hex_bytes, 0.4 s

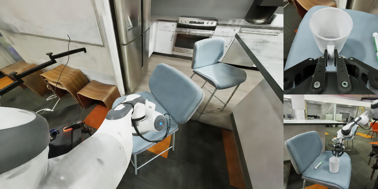R -52 634 446, -37 67 64, 87 1 50, 16. Camera 726, -1 71 70, 100 1 0

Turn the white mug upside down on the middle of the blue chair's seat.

8FE83671A7F24A3802FFD
